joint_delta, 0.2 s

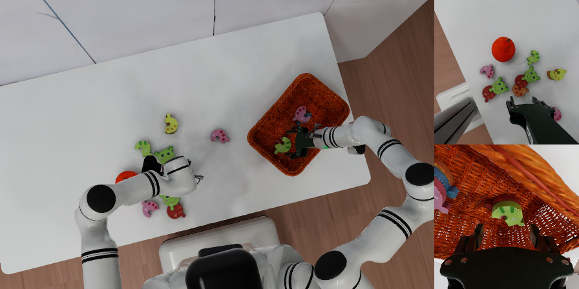R joints 37 61 18 66 144 -42 80, 328 -287 79, 15 44 -88, -95 30 -1, 62. L joints -83 -100 -15 -72 -83 59 32, 305 51 66, 5 3 -100, 91 -42 4, 62. Camera 198 -24 1417, 13 -3 -99, -22 -97 0

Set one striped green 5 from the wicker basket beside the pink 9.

R499503501498501499500501 L495498476509479521345501
